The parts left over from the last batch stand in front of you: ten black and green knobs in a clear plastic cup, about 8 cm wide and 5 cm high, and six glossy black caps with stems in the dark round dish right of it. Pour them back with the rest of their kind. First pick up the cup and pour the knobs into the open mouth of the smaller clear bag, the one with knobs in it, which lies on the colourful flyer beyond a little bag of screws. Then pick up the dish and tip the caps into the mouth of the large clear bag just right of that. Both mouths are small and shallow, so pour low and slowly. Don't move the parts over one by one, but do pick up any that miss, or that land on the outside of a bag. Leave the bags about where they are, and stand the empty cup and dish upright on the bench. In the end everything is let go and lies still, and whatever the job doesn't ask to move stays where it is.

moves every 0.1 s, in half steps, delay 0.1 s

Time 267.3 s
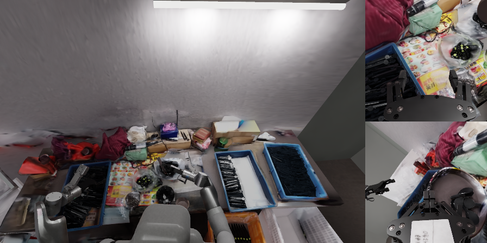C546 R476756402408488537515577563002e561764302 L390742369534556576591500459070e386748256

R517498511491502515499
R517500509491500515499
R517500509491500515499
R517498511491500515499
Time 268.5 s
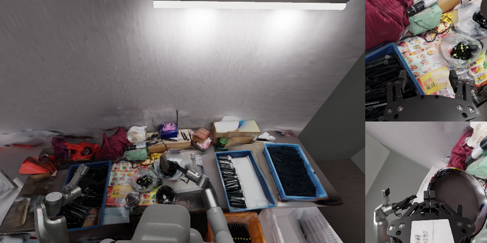C546 R484753405414469540493586550002e559764302 L390742369534556576591500459070e386748256

R512498505495500510499
R510498503495500508499e508498501
R510496503497500506499
R504502502
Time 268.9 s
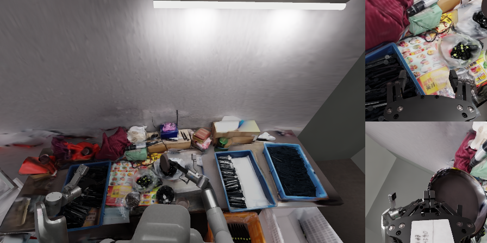C546 R485752406416465542487587547002e559764302 L390742369534556576591500459070e386748256

hold
hold
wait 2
R506498496502500498499
R509496489505500494499
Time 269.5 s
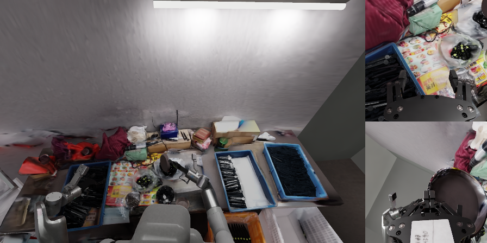C546 R486752406416465541487587547002e561764302 L390742369534556576591500459070e386748256

R518492478511498485499
R526492470516496477499
R533492465522496472499
R535494463522494470499
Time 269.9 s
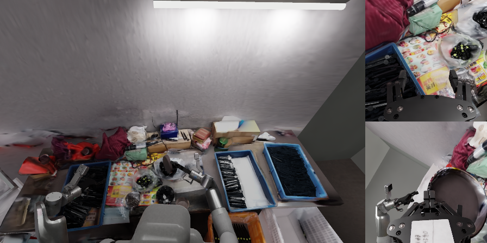C546 R491750401411474536498583556002e568762300 L390742369534556576591500459070e386748256

R535498461522494470499
R533500461524494470499
R533506461524494472499
R535508461522494472499
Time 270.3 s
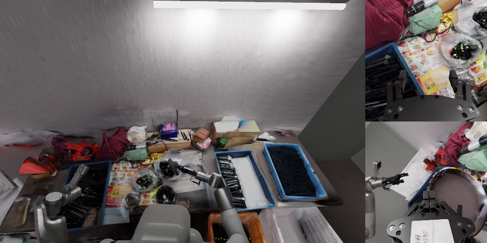C546 R498750393405488529512571569002e580759297 L390742369534556576591500459070e386748256

R535514461522496470499
R535514461524496470499
R533520461522494470499
R533522461522494470499
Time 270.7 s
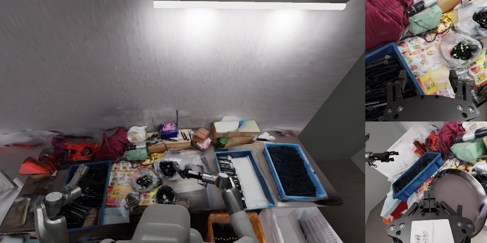C546 R505753385403505525523555580002e591754292 L390742369534556576591500459070e386748256

R535526461522494472499
R535530461522494472499
R535536461522494470499
R533536459522494470499
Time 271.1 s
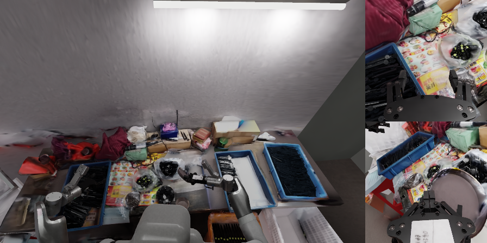C546 R512759378405521523530535589002e599748287 L390742369534556576591500459070e386748256

R533540459522494470499
R535544459522494470499
R535550461522494470499
R535552461522494470499
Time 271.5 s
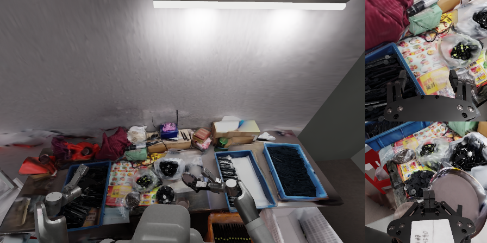C546 R518767371410536524531516594002e606742281 L390742369534556576591500459070e386748256

R533552461520496472499
R533554461520496472499
R520534474511496483499
R520536476511496485499
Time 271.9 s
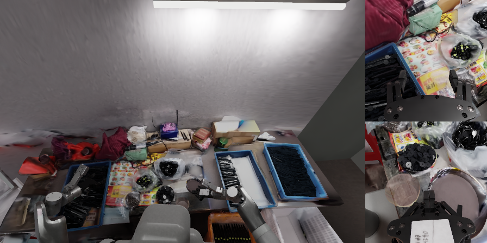C546 R525778363418550527529496596002e612735273 L390742369534556576591500459070e386748256

R526548472518496478499
R522542472512498481499
R516542475509496485499
R518548478511496485499
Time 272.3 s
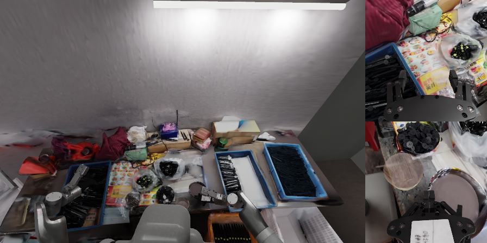C546 R529785359423557530526483595002e614731269 L390742369534556576591500459070e386748256

R516548477509498485499
R509542483505498492499
R503534490504498496499
R504530496
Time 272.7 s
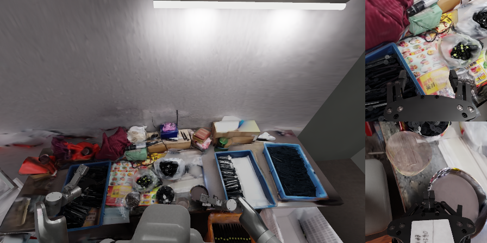C546 R532795356428561533522475594002e614729267 L390742369534556576591500459070e386748256

R504524496502500498499
R504520498
R502514498
R500512500
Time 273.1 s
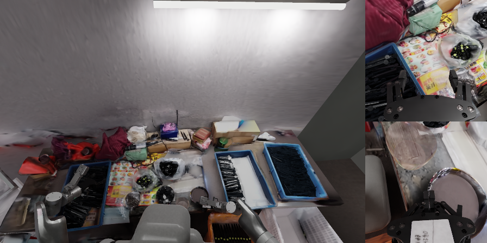C546 R533799355428562533521474594002e614731267 L390742369534556576591500459070e386748256

R500512500
R500512500
R502514500
R502514500
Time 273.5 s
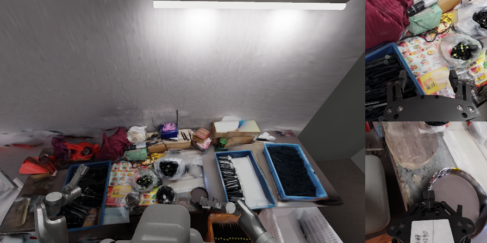C546 R532800355428561533521474594002e613732267 L390742369534556576591500459070e386748256

R502510500
R502506500
R502506500
R502506500
R502504500
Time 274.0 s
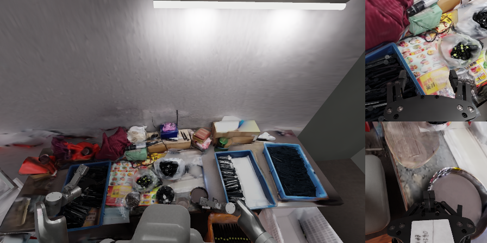C546 R532801355428561533521474594002e613732267 L390742369534556576591500459070e386748256

hold
hold
R502502500500500498514
R500500500500500500510
R498498500502500500506
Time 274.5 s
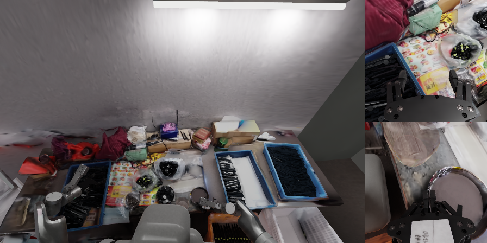C546 R533802355429562533522474594011e613732267 L390742369534556576591500459070e386748256

hold
R498496498
hold
R498490498
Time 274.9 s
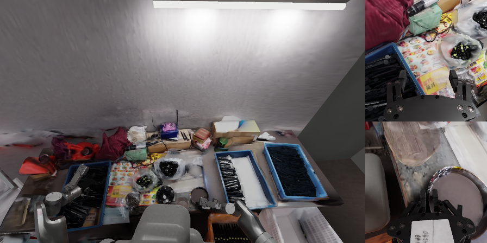C546 R533802355429562533521474594012e613732267 L390742369534556576591500459070e386748256

R498482498
R506460496500500500516
R513440493500500500516
R525424492502498500523
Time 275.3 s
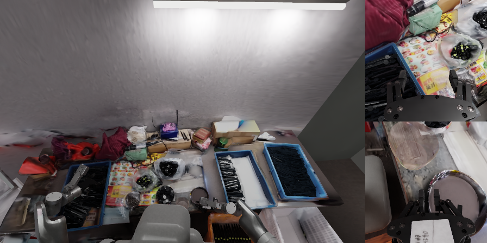C546 R533794354428562533522474594025e616725266 L390742369534556576591500459070e386748256

R533418489502500498515
R530438493502500496514
R519460492500498496507
R508482495
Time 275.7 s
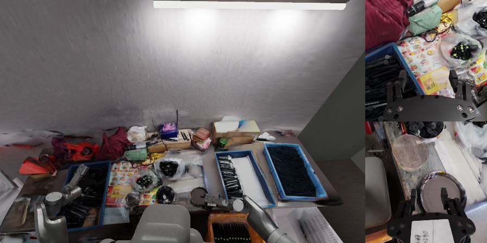C546 R538781352429562533522474594044e620710266 L390742369534556576591500459070e386748256

R504496500
hold
hold
hold
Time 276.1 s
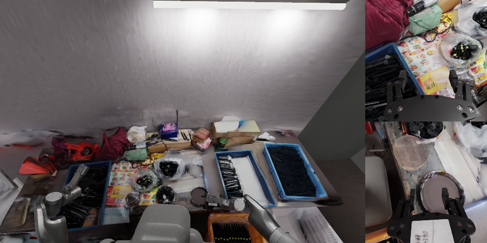C546 R539780352429562533521474594044e620707266 L390742369534556576591500459070e386748256

hold
hold
hold
hold
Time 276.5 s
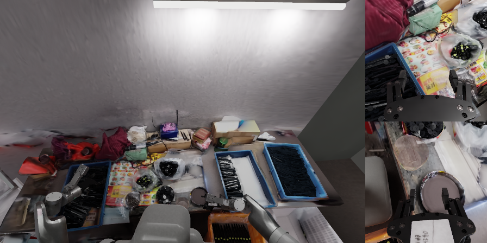C546 R539781352429562533521474594044e620707266 L390742369534556576591500459070e386748256

hold
hold
hold
hold
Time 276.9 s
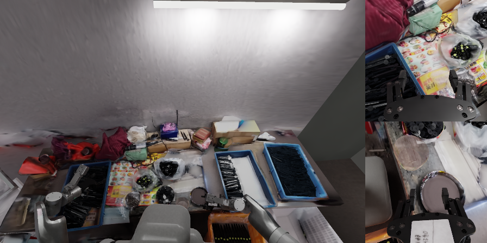C546 R539781352429562533521474594044e620707266 L390742369534556576591500459070e386748256

hold
hold
hold
hold
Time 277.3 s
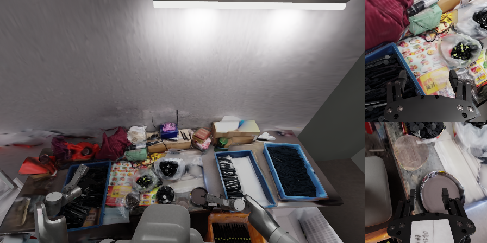C546 R539781352429562533521474594044e620707266 L390742369534556576591500459070e386748256

done
